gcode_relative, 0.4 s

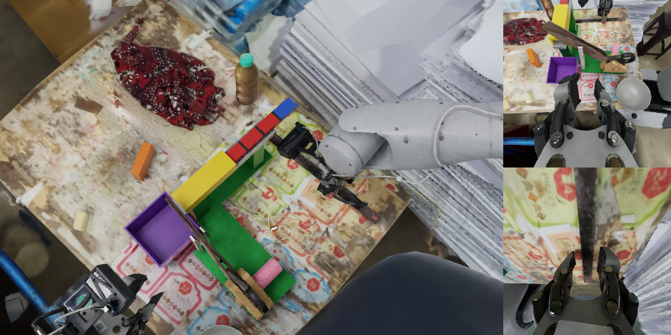R 330 -301 12, 1 0 -100, 17 -99 0, 41. L 364 107 176, 11 -84 -53, -99 -13 -1, 24. Camera 205 23 998, 25 -21 -95, -64 -77 0

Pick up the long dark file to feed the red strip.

T1 G91 G1 X-0.1 Y0.8 Z0.1 A0.0 B0.1 C0.1 S0.0
T2 G91 G1 X0.0 Y0.0 Z0.0 A0.0 B0.0 C0.0 S25.0
